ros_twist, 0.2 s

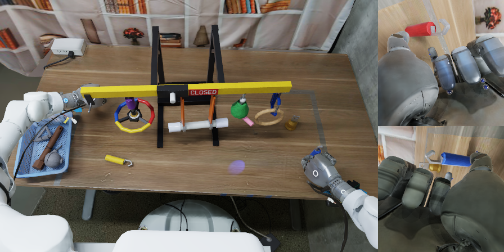R 398 -470 67, 69 -51 -52, -66 -73 -16, 45, tips -60 -133 237, -57 -187 236, -27 -142 137, -6 -144 132, 16 -145 128. L 658 408 65, 60 35 -72, 53 -85 3, 44, tips -52 143 228, -51 197 229, -21 153 128, -1 156 123, 20 157 118. Camera 0 -1 1015, 50 1 -87, 2 -100 0

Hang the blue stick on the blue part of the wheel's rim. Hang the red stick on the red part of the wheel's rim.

right_twist: {linear: {x: 0.000, y: 0.000, z: 0.000}, angular: {x: 0.00, y: 0.00, z: 0.00}}
right_gripper: {position: 0.048}
right_thumb: {thumb_x: 0.000, thumb_y: 0.000, thumb_z: 0.000}
right_index: {index_x: 0.000, index_y: 0.000, index_z: 0.000}
right_middle: {middle_x: 0.000, middle_y: 0.000, middle_z: 0.000}
right_ring: {ring_x: 0.000, ring_y: 0.000, ring_z: 0.000}
right_little: {little_x: 0.000, little_y: 0.000, little_z: 0.000}
left_twist: {linear: {x: 0.009, y: 0.000, z: 0.014}, angular: {x: 0.13, y: 0.05, z: -0.07}}
left_gripper: {position: 0.043}
left_thumb: {thumb_x: 0.000, thumb_y: 0.000, thumb_z: 0.000}
left_index: {index_x: 0.000, index_y: 0.000, index_z: 0.000}
left_middle: {middle_x: 0.000, middle_y: 0.000, middle_z: 0.000}
left_ring: {ring_x: 0.000, ring_y: 0.000, ring_z: 0.000}
left_little: {little_x: 0.000, little_y: 0.000, little_z: 0.000}
